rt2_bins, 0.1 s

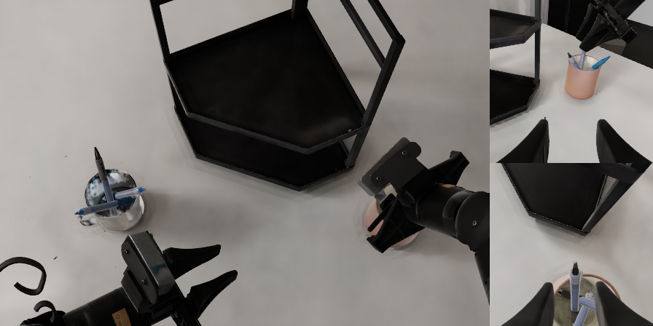R 320 -199 158, 43 31 -85, 77 -62 16, 32. L 181 22 188, 58 -77 -27, -77 -62 12, 37. Camera 3 -32 980, 38 5 -92, 12 -99 0

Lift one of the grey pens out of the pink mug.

0 128 128 128 128 128 128 176 128 128 128 128 128 128 163
